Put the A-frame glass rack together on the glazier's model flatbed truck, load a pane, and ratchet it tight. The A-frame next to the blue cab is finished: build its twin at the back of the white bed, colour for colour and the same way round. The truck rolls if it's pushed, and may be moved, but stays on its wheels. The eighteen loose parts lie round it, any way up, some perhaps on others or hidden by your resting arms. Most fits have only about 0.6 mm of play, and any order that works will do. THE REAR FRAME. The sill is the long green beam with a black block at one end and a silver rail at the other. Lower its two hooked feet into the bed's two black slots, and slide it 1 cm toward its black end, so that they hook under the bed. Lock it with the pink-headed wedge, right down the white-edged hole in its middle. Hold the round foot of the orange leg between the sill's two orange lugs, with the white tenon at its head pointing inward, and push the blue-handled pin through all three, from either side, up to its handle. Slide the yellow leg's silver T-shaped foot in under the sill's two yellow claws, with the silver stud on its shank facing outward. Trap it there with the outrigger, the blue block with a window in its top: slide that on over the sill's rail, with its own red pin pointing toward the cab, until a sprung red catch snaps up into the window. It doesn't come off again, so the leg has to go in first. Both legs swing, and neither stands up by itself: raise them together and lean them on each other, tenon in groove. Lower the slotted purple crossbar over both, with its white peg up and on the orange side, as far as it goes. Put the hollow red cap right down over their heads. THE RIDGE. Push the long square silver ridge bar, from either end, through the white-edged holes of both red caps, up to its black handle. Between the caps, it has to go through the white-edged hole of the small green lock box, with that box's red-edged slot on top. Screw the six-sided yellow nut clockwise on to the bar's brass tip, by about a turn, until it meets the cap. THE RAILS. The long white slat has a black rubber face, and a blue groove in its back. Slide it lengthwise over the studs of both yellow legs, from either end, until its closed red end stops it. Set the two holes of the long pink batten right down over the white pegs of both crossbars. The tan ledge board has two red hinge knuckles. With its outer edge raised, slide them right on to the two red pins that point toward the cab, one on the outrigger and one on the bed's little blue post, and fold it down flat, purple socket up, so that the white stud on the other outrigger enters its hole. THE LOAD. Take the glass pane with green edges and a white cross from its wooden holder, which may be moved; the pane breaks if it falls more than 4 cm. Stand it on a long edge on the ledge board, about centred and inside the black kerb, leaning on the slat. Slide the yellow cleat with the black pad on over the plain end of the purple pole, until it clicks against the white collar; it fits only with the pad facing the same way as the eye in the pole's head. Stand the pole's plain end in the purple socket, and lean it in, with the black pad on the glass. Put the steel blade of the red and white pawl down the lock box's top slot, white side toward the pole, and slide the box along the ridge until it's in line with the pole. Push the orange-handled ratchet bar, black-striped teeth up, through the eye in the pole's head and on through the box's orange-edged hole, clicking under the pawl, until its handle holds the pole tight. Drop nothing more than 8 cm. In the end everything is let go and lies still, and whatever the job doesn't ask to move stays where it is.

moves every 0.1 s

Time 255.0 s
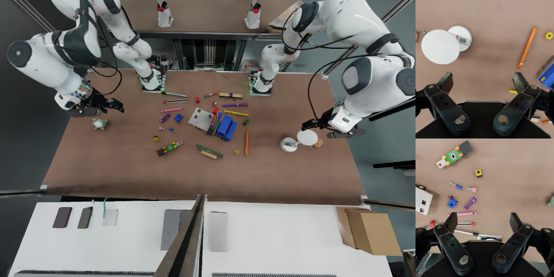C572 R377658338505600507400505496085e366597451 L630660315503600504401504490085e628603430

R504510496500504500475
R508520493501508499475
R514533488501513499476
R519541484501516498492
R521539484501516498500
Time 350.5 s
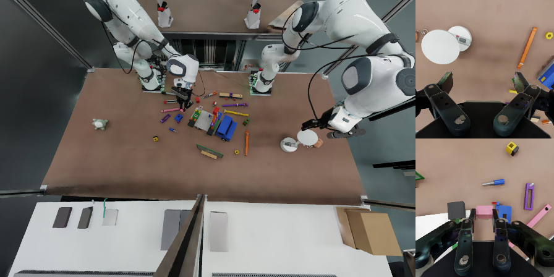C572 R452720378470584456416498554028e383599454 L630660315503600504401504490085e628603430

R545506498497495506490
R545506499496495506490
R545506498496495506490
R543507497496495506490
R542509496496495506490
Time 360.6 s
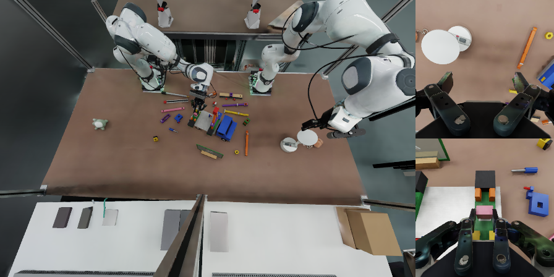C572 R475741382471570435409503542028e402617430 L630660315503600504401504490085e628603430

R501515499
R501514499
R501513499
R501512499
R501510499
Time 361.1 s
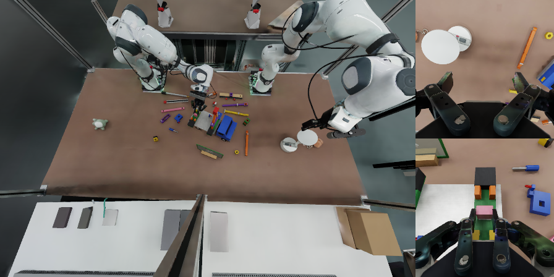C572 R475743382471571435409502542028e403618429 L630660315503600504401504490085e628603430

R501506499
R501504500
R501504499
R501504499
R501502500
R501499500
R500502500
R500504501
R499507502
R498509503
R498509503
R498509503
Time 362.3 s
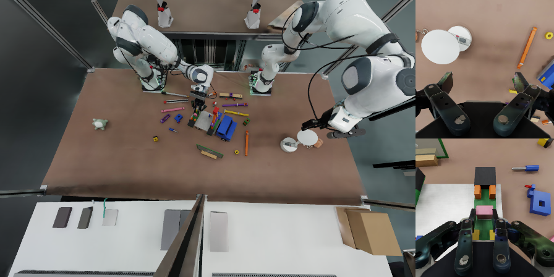C572 R475744382471570435409502542028e404618429 L630660315503600504401504490085e628603430

R498509503
R498509503
R498509503
R498509503
R498509503
R498509503
R499506502
R500502501500500500490
R500502501
R500502501
R500502501
R500502501
R500502501500500500516
R500502501500500500516
R500502501500500500516
R500502501500500500509
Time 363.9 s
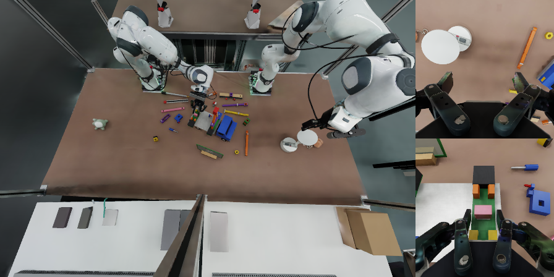C572 R474745382470570435410501543043e404619429 L630660315503600504401504490085e628603430

R502498501
R504494500
R504493499
R504493499
R503493499
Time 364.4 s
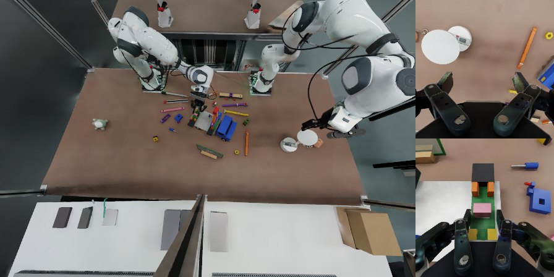C572 R474746383470570435410501543043e404619429 L630660315503600504401504490085e628603430

R502493498
R501494498
R499495498
R499496499
R498497500
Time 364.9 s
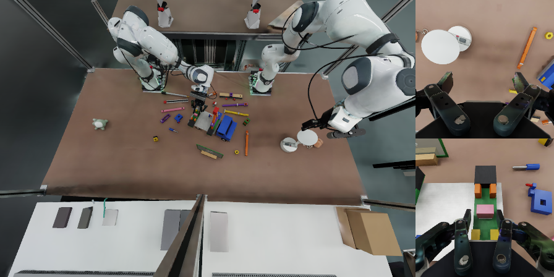C572 R475744382471570435410502543043e404619429 L630660315503600504401504490085e628603430

R498499500
R498500501
R498501501
R497501501
R497501501
R497501501
R498501501
R498500501
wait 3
R503491507 L494511501498501500460
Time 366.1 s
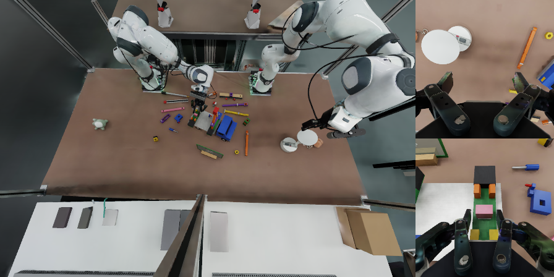C572 R475744383471570435410502543043e404618430 L630660314503600503401504490084e627603431

R506483515 L488521502496502501460
R498472515502500500500 L480534504494503501460
R488465513503501500500 L475541510494503501469
R479462508504501500500 L474540515493503502485
R469463499506501499500 L474539518493503502493
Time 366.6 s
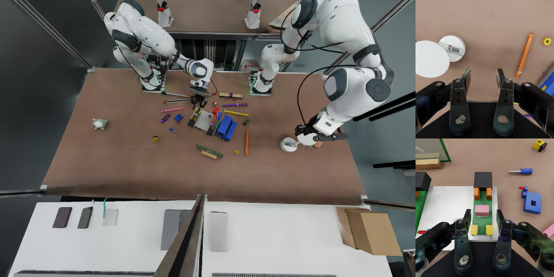C572 R475736386471570435409502542043e401613434 L625671312503600497400503494038e627601433

R464467494508501497500 L474539519492502502500
R460469490509501496500 L473539519492502502500
R469477492507500497500 L479529518494501502500
R475481494505500498500 L478529518494501503500
R481484498505500498500 L478530516493501503500
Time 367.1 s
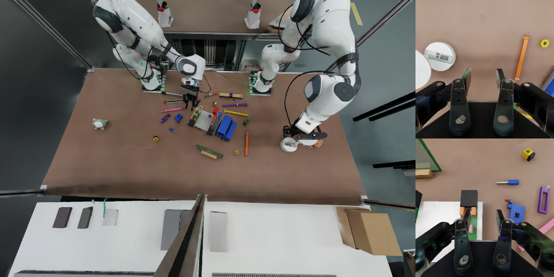C572 R462725382473576441410501543043e388602447 L616686314501599488400501499038e625599440

R485486500506500497500 L475535515492501503500
R490488499505500497500 L479527515494500502500
R490487497504500497500 L478529515494500502500
R489486497504501496500 L478529514493501502500
R487484496505501496500 L476534514491501502500
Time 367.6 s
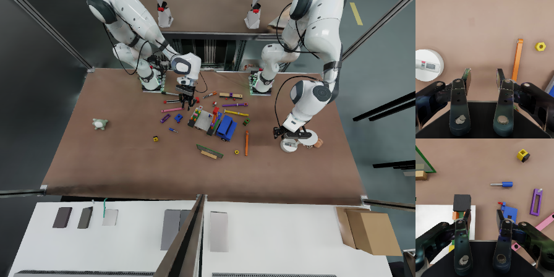C572 R456722381474579445410500543043e384599455 L608699316499598480400500503038e624598442

R491485496504500497500 L481526514493500502500
R484479492505500496500 L481528515494500502500
R478475490507500495500 L480528514493501501500
R471469485508500494500 L477533513492501501500
R477471486504500495500 L482526512494501501500
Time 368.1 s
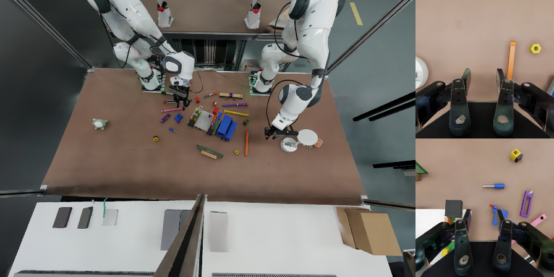C572 R447716378475585453410498543043e381596466 L601711319496596472400498505038e623598442

R476469486504500494500 L482530511494501500500
R476471489505500494500 L482533508493501500500
R473469488507499493500 L478540506492502500500
R481475490505499494500 L481533506494501500500
R484476491505499494500 L481533506495501500500
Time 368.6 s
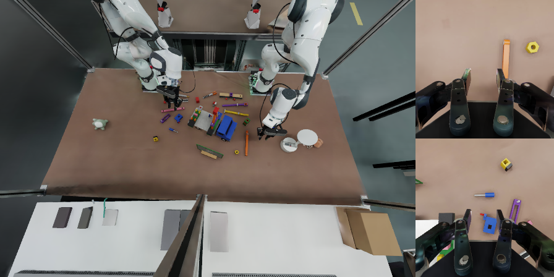C572 R435707373478588459410498544043e377596478 L594722321496593464400499508038e622600439

R486478494505499494500 L482530504495501500500
R484477493506499494500 L482531504494502501500
R481475491507499494500 L482534505494502501500
R479474491507499494500 L485531505495501501500
R479473493508499495500 L487526504496500501500
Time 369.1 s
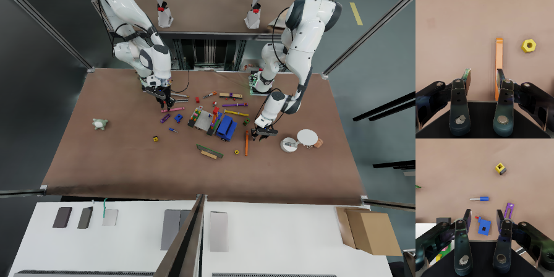C572 R426701369482592464410500544043e374596482 L588732322495591458401499511038e619602432

R480473493508499495500 L489521503497500501500
R481473493508499495500 L490517502497501500500
R480470490509499494500 L492515502
R478467487510499494500 L493513501497500501500
R478466486510499494500 L493512500
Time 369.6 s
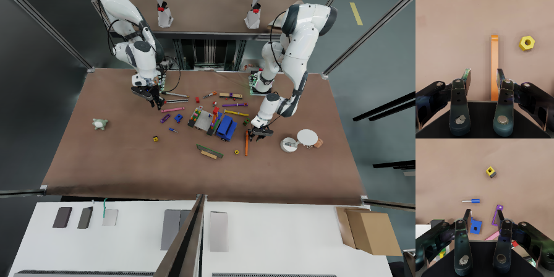C572 R413691365486595473410499544043e369596486 L585739323494589455401500513038e615605428

R478467485510499494500 L492514500497500501500
R479468485510499494500 L491516501
R483471486509499494500 L490520500
R486474486508500494500 L489523499
R491479487507500495500 L489524497498500500500
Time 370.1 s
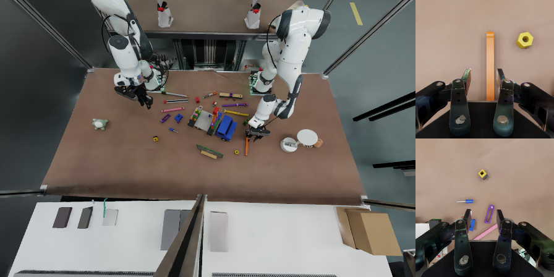C572 R402683362489597480410499544043e367596485 L582744324494588454401500513038e610608426

R494483488506499495500 L490525494
R499489489505499496500 L492523492
R503494491504499496500 L493521490
R506496492504499497500 L495518489
R507497492503499497500 L498514489
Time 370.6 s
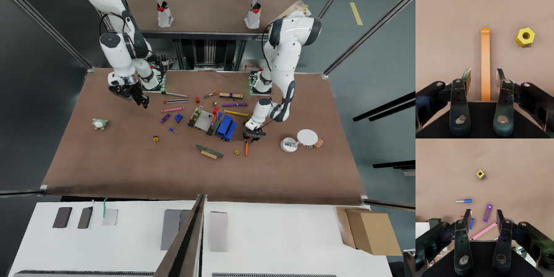C572 R399679361491598483410499544043e366595485 L579752323494588453401501514038e602613421

R507497492503499497500 L498510491
R507497492503499497500 L499509492
R506498491503500498500 L499508492
R505499491 L499509492
R504501493 L499510492
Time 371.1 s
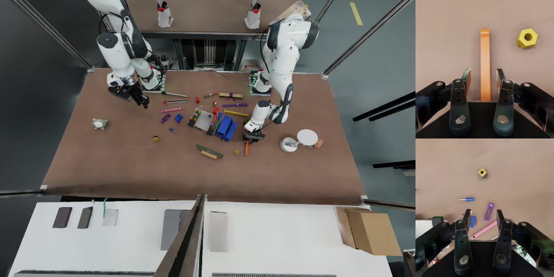C572 R400678360493599485410500543043e367595483 L579754321494588453401501514038e600615419

R503502496 L500508493
R501501499 L500506494
L500504495
R499498503 L500502496
R499498503 L500502496
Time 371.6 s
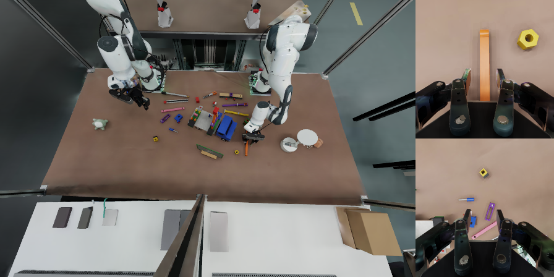C572 R401679358493599486410500543043e367595480 L579756320494588453401501514038e600617418

R499498503 L501502497
R499499503 L501502498
R499499503 L501502498
R499499503
R499499503
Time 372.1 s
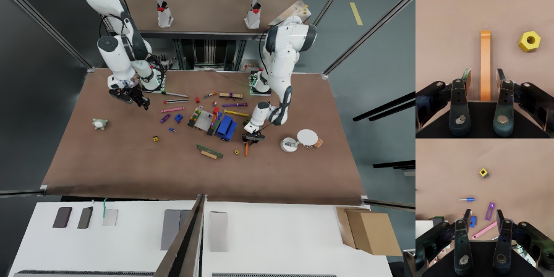C572 R401679358493599486410500543043e367595480 L579756319494588452401500513038e599618417

R499499503
R499499503
R499500503
R499501503
R499502502
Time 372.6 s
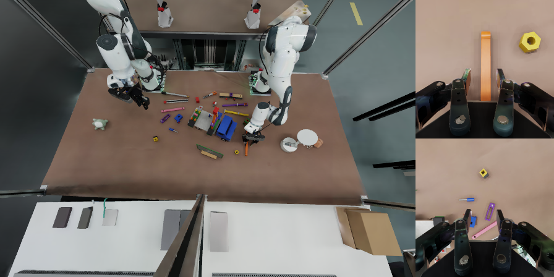C572 R401678358493599486410500544043e367595481 L579756319494588452401500513038e599618417

R500502502
R500502501
hold
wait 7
L499505499
L499509497
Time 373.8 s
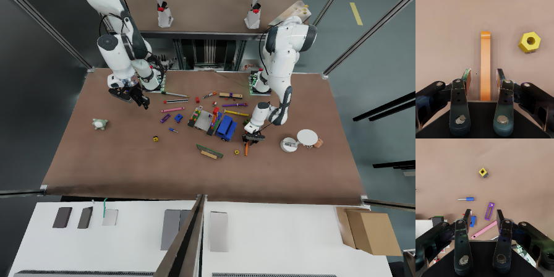C572 R401678359493599486410500543043e367595481 L579757319494588452401500513038e599618417

L499512495
L499514493
L499514491
L499512491
L499510492
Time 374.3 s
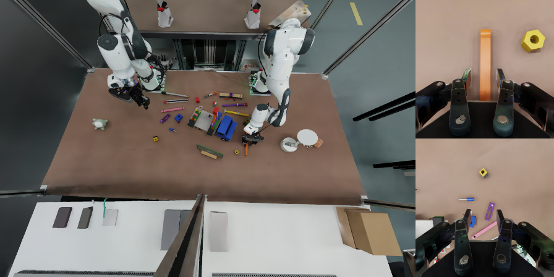C572 R401678359493599485410500543043e367595481 L579760318494588452401500513038e598620415

L499508492
L499508493
L499508493
L499507494
L499505495
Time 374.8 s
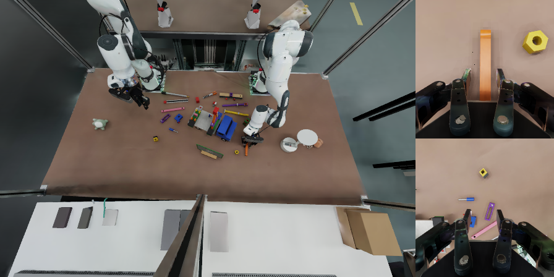C572 R401678359493599485410500543043e367595481 L578762317494588452401500513038e597622413

L500504495
L500503496
L500502496
L500502497
L500503497
L500502498
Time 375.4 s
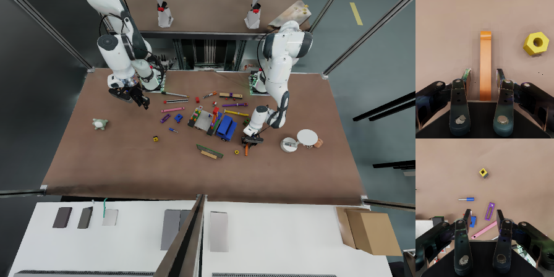C572 R401678359493599485410500543043e367595481 L578762316494588452401500513038e597623413

L500502499
hold
hold
hold
hold
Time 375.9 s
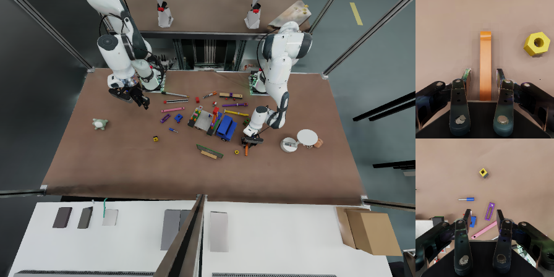C572 R401678359493599485410500543043e367595481 L578763316494588452401500513038e597623412

L500499500500500500462
L500499500500500500462
L500499500500500500463
L500499501500500500478
L500499501500500500484
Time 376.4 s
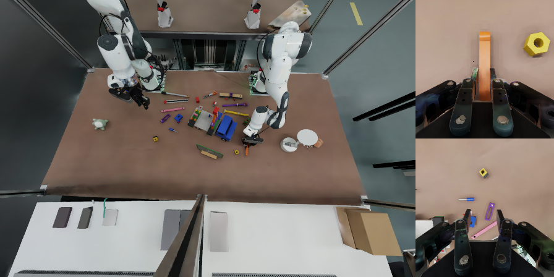C572 R401678359493599485410500543043e367595481 L578763316494588452401500513016e597623413

L500499501500500500484
L500499501500500500484
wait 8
L500488501
L500476501
L498459502500502499490
L497445505500505497490
L497439510499511493490
L497438515498516490490
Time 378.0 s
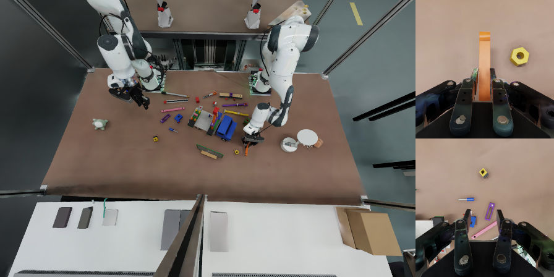C572 R401678359493599485410500544043e367595481 L575749314492586450402503520016e602616418

L496441518497520488490
L495446519497521487490
L494449519497522486490
L494449518496522486490
L495449516496522485490
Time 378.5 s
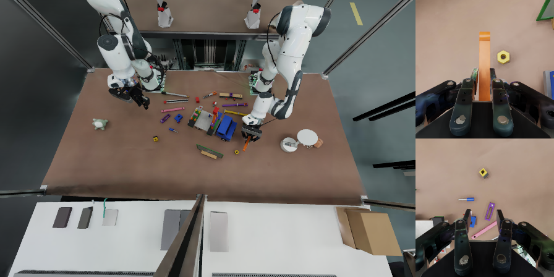C572 R401678359493599485410500544043e367595481 L570731317490584447412517544016e609606429

L496448515495522485490
L497448514495522485490
L497448514494521485490
L498448514494520485490
L497448514495520485490
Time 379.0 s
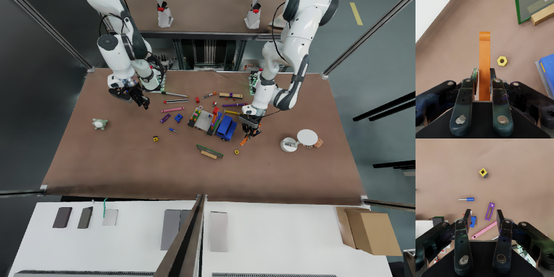C572 R401678359493599485410500544043e367595481 L564710320488581443435537567016e617599441

L496449514495520484490
L496449514494520484490
L496449514494519484490
L495449514494519485490
L493450514494519485490
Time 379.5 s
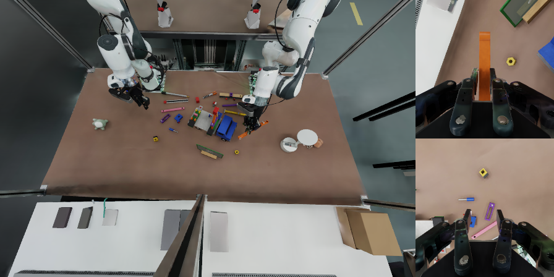C572 R401678359493599485410500544043e367595481 L560691323486578439464553577016e622596452

L491450514494519484490
L485453516494518484490
L480454517494518484490
L473459517494518484490
L469464517494518484490
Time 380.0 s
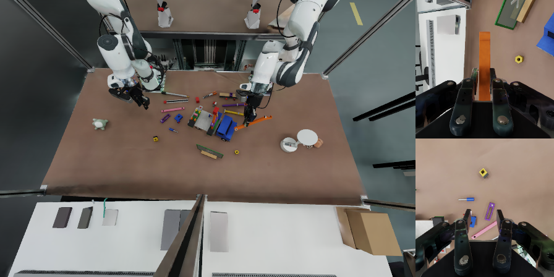C572 R401678359493599485410500544043e367595481 L554677328484576437493563577016e626595461

L478475512495512488490
L476482512495512487490
L474486512493513486490
L480488508494510488490
L475490510494511487490
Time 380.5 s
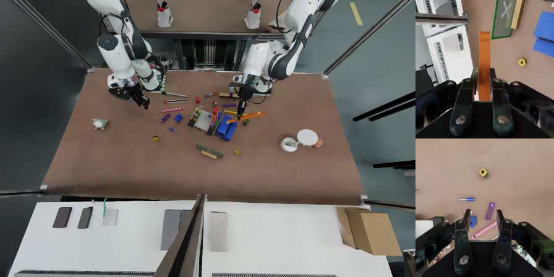C572 R401678359493599485410500544043e367595481 L541672336482574436519567572016e625594463

L471490511493512485490
L478491507493509488490
L472492508493511487490
L469493508492512486490
L475494503493509488490
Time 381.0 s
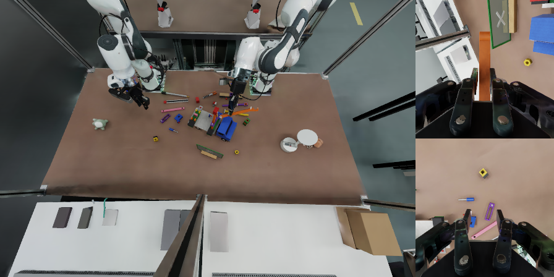C572 R401678359493599485410500544043e367595481 L530671343481572433540567562016e624595464

L470495504493510487490
L465496504492512485490
L472496500493510488490
L467496502492511487490
L464496504492512486490
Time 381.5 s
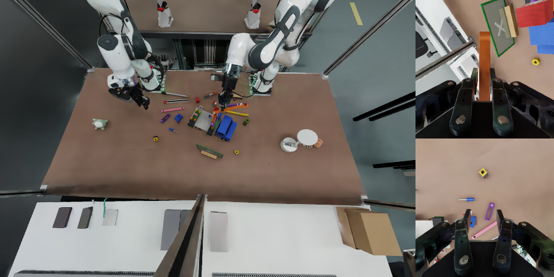C572 R401678359493599485410500544043e367595481 L519671349480570431559564549016e621595463

L471495500493509488490
L466495503492510487490
L463494503491511486490
L470495500492509488490
L466496502492510487490
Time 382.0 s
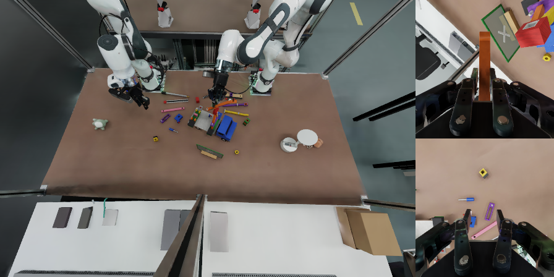C572 R401678359493599485410500544043e367595481 L508671355480568430575557534016e617595461

L462496503490511486490
L469496500492508489490
L465500502491509488490
L462504503490511486490
L469503499491509488490
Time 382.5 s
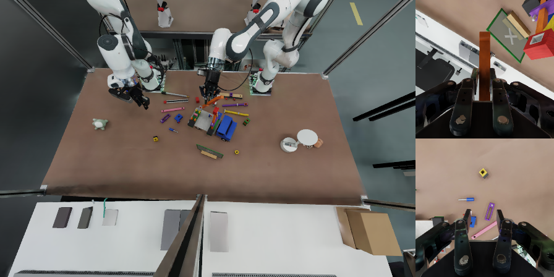C572 R401678359493599485410500544043e367595481 L497673361479566428587546517016e612596458

L467509500491510487490
L465513500490511486490
L472510497492508489490
L471516498491509488490
L470520498490511486490
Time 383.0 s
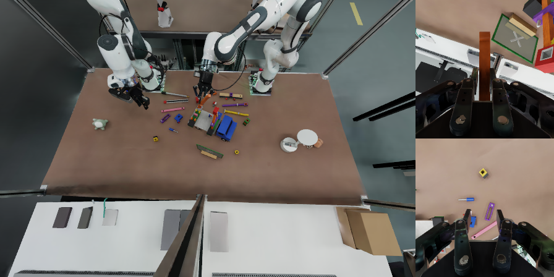C572 R401678359493599485410500544043e367595481 L488680365478564426595532500016e606599454

L476515495491508489490
L475521496491509488490
L474525496489510486490
L479518494490508489490
L477523496490509488490
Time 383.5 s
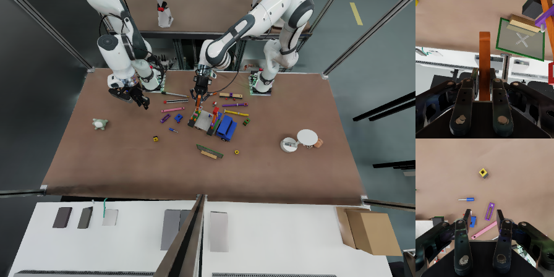C572 R401678359493599485410500544043e367595481 L482691368478562424598515484016e599602450

L475525496489511487490
L478518494490508490490
L476522496490509489490
L474525497489510487490
L477518495490508489490
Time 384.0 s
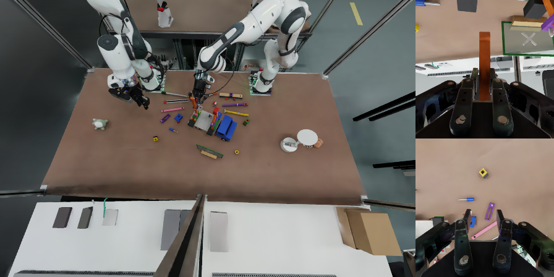C572 R401678359493599485410500544043e367595481 L477702371477559422595497470016e592606446

L475523496490509488490
L473526496489511487490
L477519494490508490490
L477521495491507492490
L478519494492506494490
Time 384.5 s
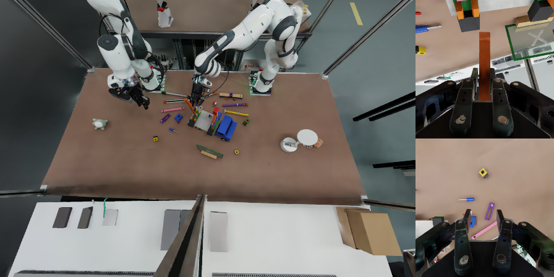C572 R401678359493599485410500544043e367595481 L472713373477557421589481460016e585611443

L479517494492505495490
L482515492493503497490
L484512491494501499490
L485508490494500500490
L486505490494500501490
